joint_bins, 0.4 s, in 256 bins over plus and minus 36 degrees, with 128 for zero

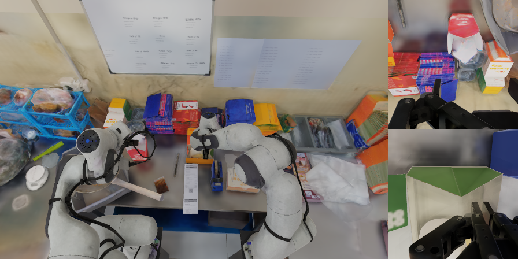R joints 28 28 1 -115 8 132 -69, 471 -15 38, -21 1 -98, -98 -1 21, 9. L joints 2 -64 7 -161 6 127 4, 352 364 398, 51 3 -86, -1 100 3, 88. Camera -141 23 1230, 57 3 -82, 4 -100 -1

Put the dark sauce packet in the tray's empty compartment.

127 128 129 128 129 128 128 28 128 128 128 128 128 128 128 255
